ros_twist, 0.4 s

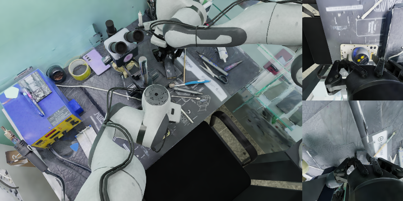R 671 -190 42, -24 9 -97, -32 -95 -1, 42. L 475 14 27, 1 0 -100, 100 4 1, 87. Camera 305 140 937, 27 -17 -95, -54 -84 0

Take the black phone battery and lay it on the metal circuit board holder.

right_twist: {linear: {x: -0.047, y: 0.004, z: 0.110}, angular: {x: -0.02, y: -0.01, z: -0.34}}
right_gripper: {position: 0.002}
left_twist: {linear: {x: -0.001, y: 0.000, z: 0.046}, angular: {x: 0.00, y: 0.00, z: 0.00}}
left_gripper: {position: 0.088}
